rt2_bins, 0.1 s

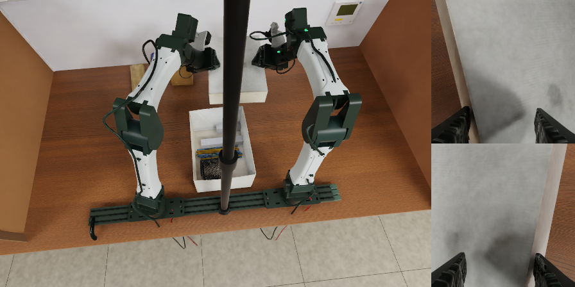R 436 -172 275, 47 45 -76, 15 -89 -44, 51. L 448 1 270, 40 -55 -74, -33 -84 44, 50. Camera -190 34 890, 46 -3 -89, -9 -100 -2

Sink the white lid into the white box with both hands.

0 117 132 127 129 129 129 118 117 132 127 129 129 130 119
